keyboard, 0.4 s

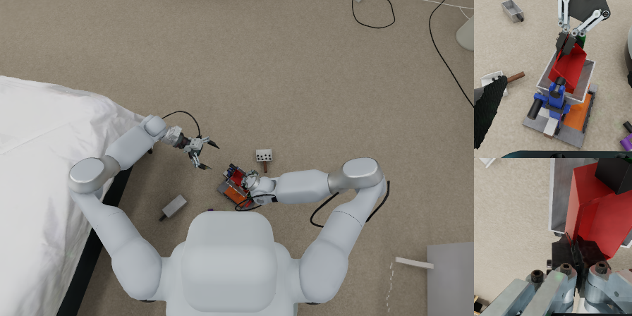R 35 1285 380, -22 86 46, -60 25 -76, 3. L -89 1167 419, 83 49 -28, -31 0 -95, 101. Camera 1495, 0 94 34, 100 0 0

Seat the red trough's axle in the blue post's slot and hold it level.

R> f5 i1 l1 x3
